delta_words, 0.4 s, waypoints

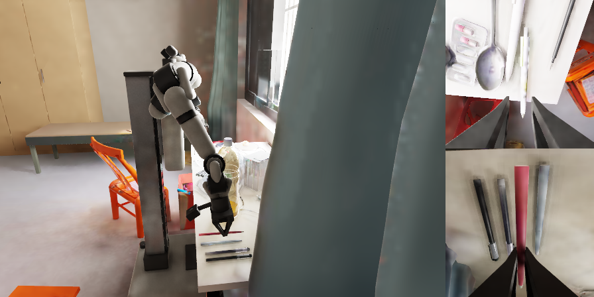R 6 550 721, 13 99 -4, -10 5 99, 8. L -148 552 1724, 1 100 -1, -98 1 -22, 24. Camera 614, 0 34 94, 100 0 0

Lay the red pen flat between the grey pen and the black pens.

R left 4 down 19 tipaway 1 ccw 2 tipleft 1 close 8 L left 3 down 8 away 3 tipaway 0 close 1
